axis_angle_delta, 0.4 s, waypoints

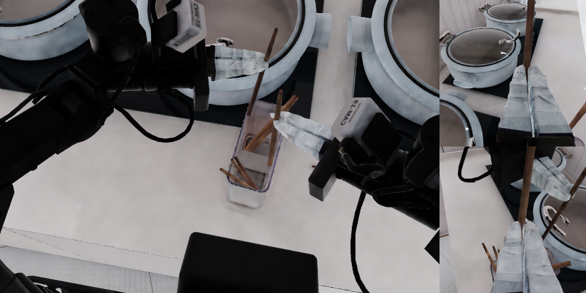R 272 -18 368, 39 89 -22, 92 -39 3, 5. L 351 25 355, 28 -96 -7, -96 -28 2, 4. Camera 58 16 884, 31 6 -95, 19 -98 0

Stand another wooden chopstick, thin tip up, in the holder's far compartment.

right position: -0.3 0.5 0.3; rotation: 0.98 -0.21 -0.02 2.6; gripper: 0.0
left position: -0.4 -0.4 0.4; rotation: -0.98 -0.19 -0.01 3.1; gripper: 0.0
